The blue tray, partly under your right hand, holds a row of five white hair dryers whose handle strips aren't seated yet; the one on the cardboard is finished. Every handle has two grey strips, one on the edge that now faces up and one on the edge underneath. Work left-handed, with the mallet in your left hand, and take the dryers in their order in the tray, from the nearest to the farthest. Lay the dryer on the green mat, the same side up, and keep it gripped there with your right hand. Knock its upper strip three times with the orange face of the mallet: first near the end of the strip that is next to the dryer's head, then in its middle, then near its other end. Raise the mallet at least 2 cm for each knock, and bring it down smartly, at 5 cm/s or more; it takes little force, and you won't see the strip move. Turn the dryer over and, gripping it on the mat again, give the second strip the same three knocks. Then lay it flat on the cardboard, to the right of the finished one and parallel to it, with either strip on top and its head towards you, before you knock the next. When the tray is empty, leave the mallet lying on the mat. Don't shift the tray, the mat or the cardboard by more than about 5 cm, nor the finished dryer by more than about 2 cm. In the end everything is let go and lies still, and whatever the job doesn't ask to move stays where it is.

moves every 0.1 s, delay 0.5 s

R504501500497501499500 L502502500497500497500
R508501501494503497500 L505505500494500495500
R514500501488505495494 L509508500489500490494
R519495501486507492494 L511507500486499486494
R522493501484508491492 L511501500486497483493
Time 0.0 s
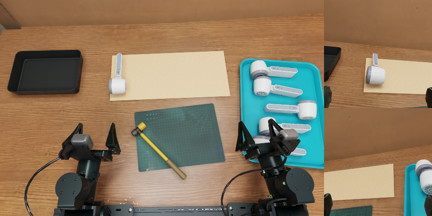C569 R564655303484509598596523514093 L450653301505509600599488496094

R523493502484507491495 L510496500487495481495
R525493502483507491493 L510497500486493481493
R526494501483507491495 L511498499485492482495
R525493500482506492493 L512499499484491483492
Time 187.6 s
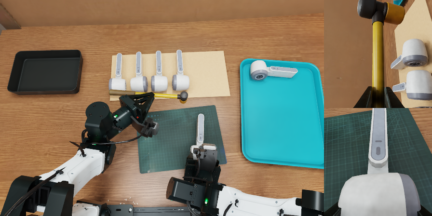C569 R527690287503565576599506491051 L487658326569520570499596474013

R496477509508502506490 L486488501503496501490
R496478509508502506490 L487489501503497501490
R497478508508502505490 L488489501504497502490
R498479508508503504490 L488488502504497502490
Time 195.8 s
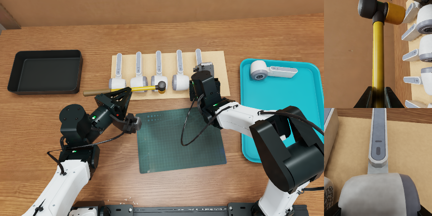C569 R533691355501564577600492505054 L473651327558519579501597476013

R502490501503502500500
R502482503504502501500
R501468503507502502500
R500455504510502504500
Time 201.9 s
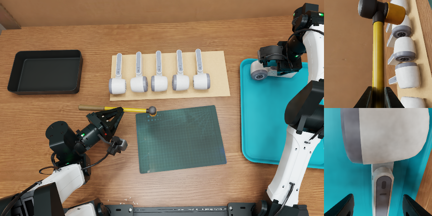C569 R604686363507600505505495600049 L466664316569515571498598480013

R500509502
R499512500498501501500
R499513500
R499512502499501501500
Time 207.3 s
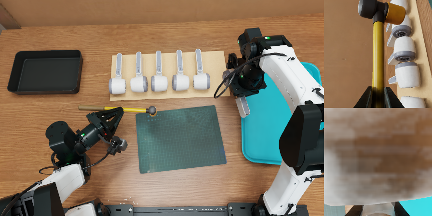C569 R559680331499600493599502514021 L466664316569516571499598480013

R468500475503525503490
R468504474503524504490
R468505473503523504490
R468506473503522504490
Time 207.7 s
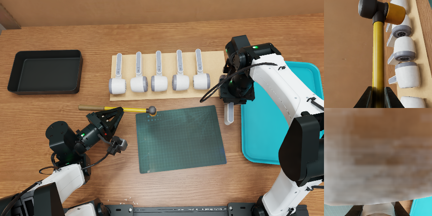C569 R550680325495600494599504486021 L466664316569516571499598480013

R469506473503522504490
R472505475503521504490
R481501481503517503490
R487502486502514501490
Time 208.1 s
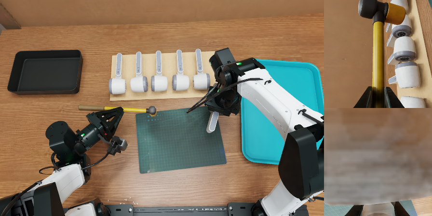C569 R539684318490599497593508465021 L466664316569516571499598480013

R490503489501511500490
R490505489501509500490
R492506490501507499490
R497507492500505498490
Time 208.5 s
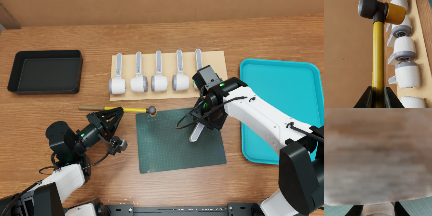C569 R529688311486599500585512448021 L466664316569516571499598480013

R500508494499503498490
R501510495499502497490
R501512494499501497490
R501511495499500497490
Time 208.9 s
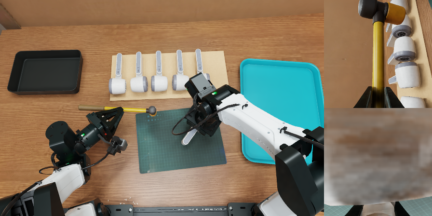C569 R524690308485599501579513440021 L466664316569516571499598480013

R501510494499500497490
R501507495499500497490
R501504496
R501501497
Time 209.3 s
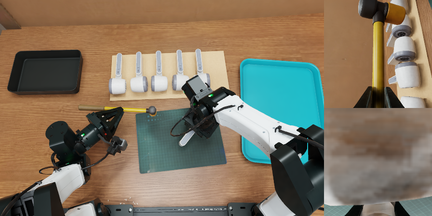C569 R524692308486599500577511437021 L466664316569516571499598480013

R501500497
R501500498
R501500498
R501500498
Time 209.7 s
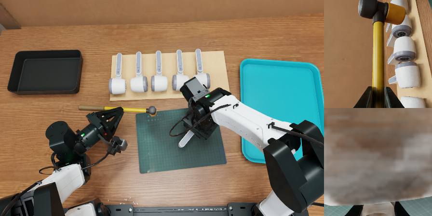C569 R524695307488599497577508436021 L466664316569516571499598480013

R502500498
R502499499
R503499500
R502499500
R502498500
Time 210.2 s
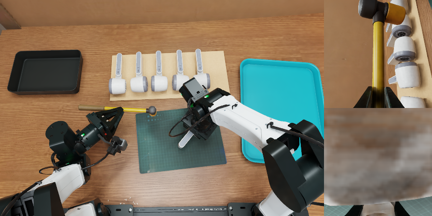C569 R523695306488599497577508437021 L466664316569516571499598480013

R502499500
R502498500
hold
hold
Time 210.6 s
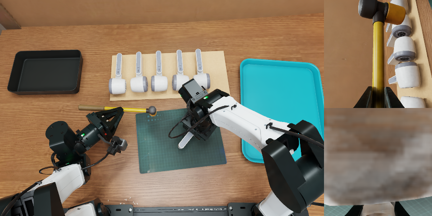C569 R523695306488599498577508437021 L466664316569516571499598480013

R500498501
R499498501
R499498501501500500540
R499498501501500501540
